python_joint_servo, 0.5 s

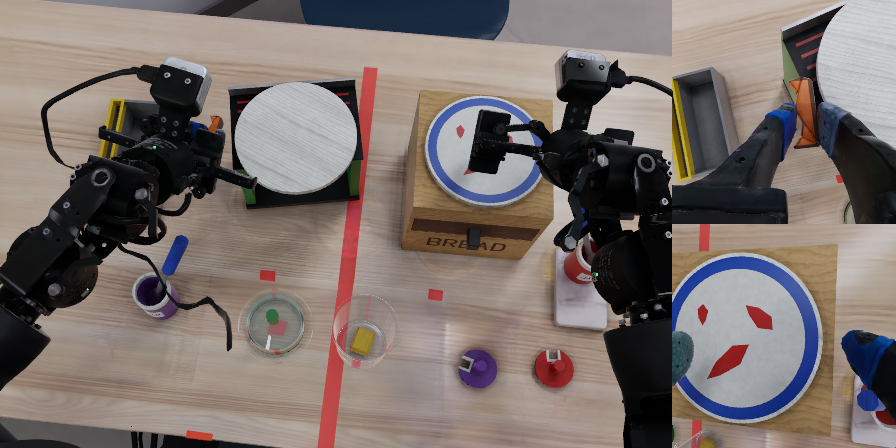R joints 38 33 -30 73 53 -11 -57, 432 -172 195, 56 21 -80, 8 -98 -20, 93. L joints -28 -45 39 95 -52 16 45, 393 168 199, 69 -17 -70, -23 -97 1, 13. Camera 54 -10 899, 34 4 -94, 12 -99 0
right.servo_j([0.667, 0.582, -0.524, 1.273, 0.926, -0.192, -0.999])
right.gripper.move(0.093)
left.servo_j([-0.494, -0.791, 0.674, 1.651, -0.905, 0.287, 0.781])
left.gripper.move(0.013)

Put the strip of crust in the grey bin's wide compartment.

left.servo_j([-0.407, -0.830, 0.623, 1.504, -0.947, 0.212, 0.631])
left.gripper.move(0.000)
